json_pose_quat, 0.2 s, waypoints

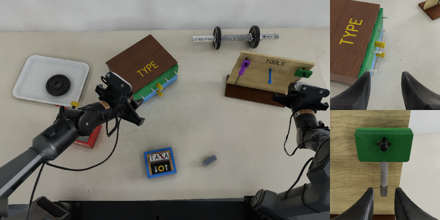R 370 -458 135, 89 -22 -39, -24 -97 0, 23. L 314 75 203, 56 -49 -67, -66 -75 0, 36. Camera -1 -4 865, 38 -2 -92, -3 -100 1
{"right": {"position": [0.370, -0.458, 0.135], "rotation": [0.066, 0.828, -0.101, 0.548], "gripper": 0.023}, "left": {"position": [0.314, 0.075, 0.203], "rotation": [0.144, 0.855, -0.321, 0.380], "gripper": 0.036}}

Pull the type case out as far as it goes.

{"right": {"position": [0.357, -0.455, 0.142], "rotation": [0.067, 0.827, -0.099, 0.549], "gripper": 0.024}, "left": {"position": [0.314, 0.074, 0.203], "rotation": [0.144, 0.854, -0.322, 0.382], "gripper": 0.035}}
